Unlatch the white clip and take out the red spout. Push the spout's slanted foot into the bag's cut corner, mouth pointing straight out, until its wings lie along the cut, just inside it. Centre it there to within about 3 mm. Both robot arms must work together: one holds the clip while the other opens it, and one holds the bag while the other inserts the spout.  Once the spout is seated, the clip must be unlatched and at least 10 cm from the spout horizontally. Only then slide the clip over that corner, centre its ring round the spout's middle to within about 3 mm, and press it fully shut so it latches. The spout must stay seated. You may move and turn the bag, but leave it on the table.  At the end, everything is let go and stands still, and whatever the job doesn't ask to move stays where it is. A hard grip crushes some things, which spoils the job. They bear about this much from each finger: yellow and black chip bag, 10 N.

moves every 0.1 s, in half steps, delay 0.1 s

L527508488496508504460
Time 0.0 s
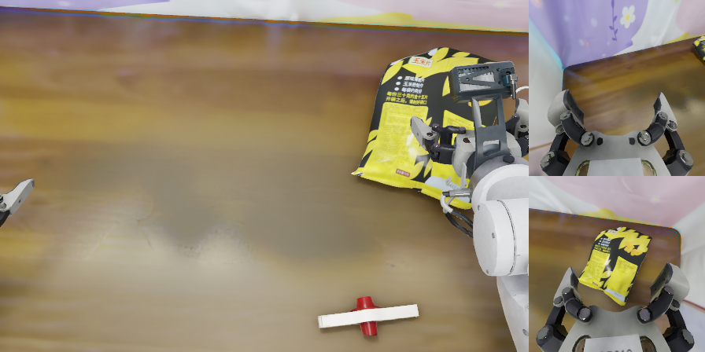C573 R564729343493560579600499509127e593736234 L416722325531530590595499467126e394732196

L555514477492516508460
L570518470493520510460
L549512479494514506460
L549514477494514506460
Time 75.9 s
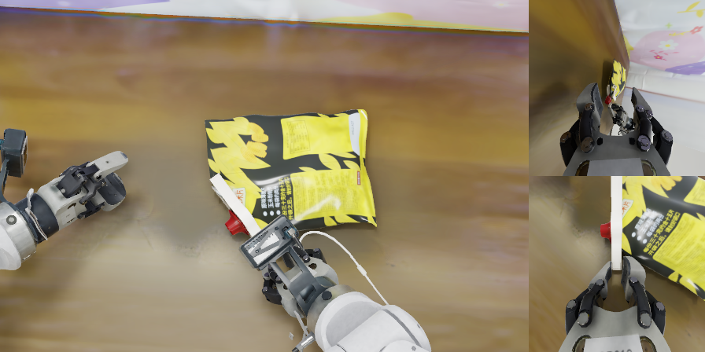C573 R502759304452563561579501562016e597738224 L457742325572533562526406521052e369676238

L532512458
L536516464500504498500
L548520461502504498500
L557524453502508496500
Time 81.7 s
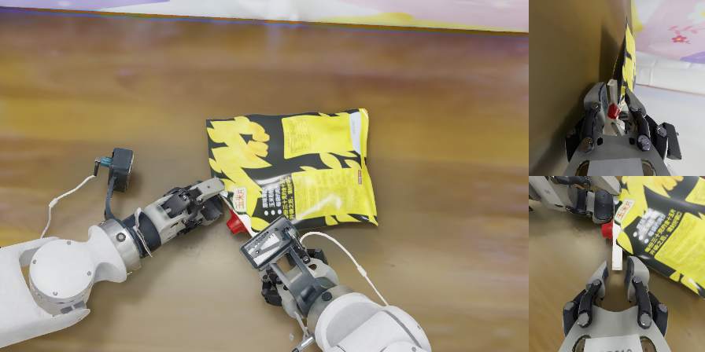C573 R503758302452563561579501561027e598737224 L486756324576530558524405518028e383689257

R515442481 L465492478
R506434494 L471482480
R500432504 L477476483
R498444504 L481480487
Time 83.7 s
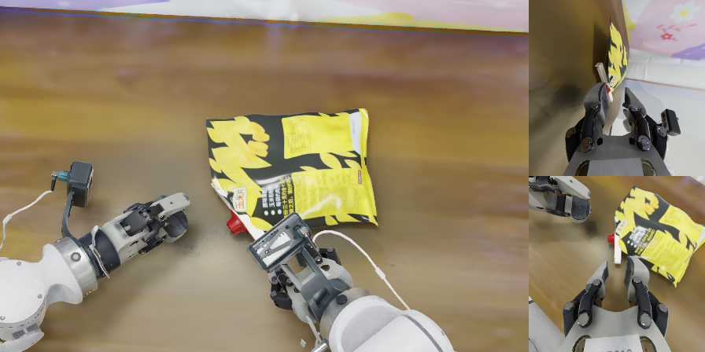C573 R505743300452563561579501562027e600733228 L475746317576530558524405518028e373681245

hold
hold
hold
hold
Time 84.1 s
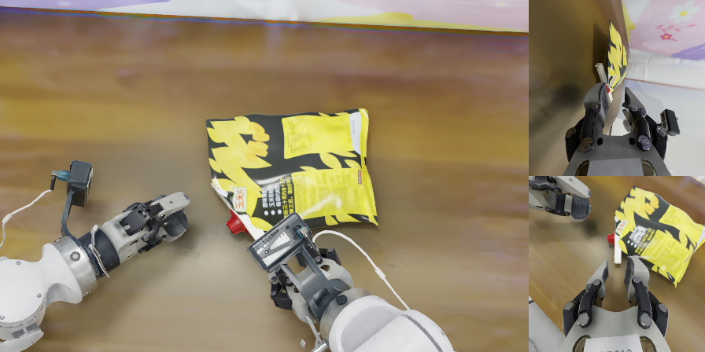C573 R505743300452563561579501562027e600733228 L475745317576530558524405518028e373681245

hold
hold
hold
hold
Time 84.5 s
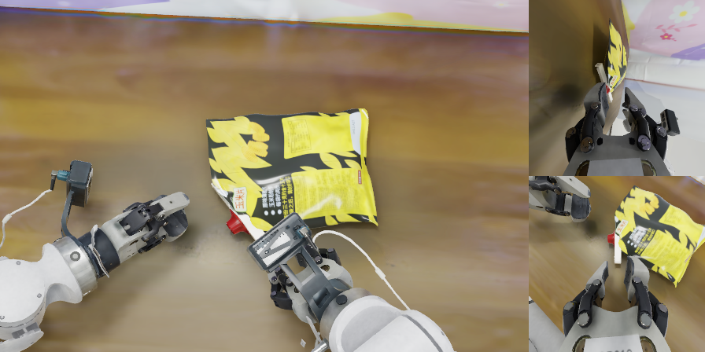C573 R505743300452563561579501562027e600733228 L475745317576530558524405518028e373681245

hold
hold
hold
hold
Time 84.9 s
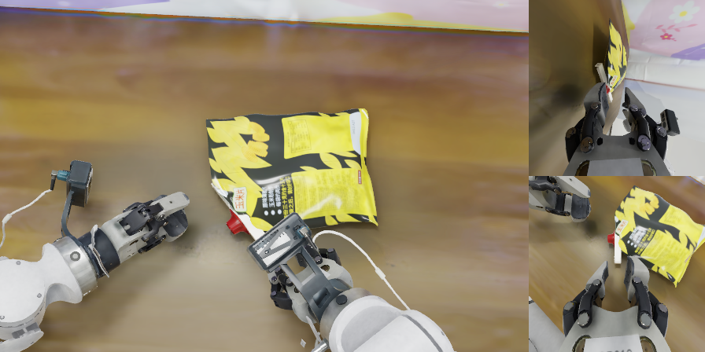C573 R505743300452563561579501562027e600733228 L475745317576530558524405518028e373681245

done
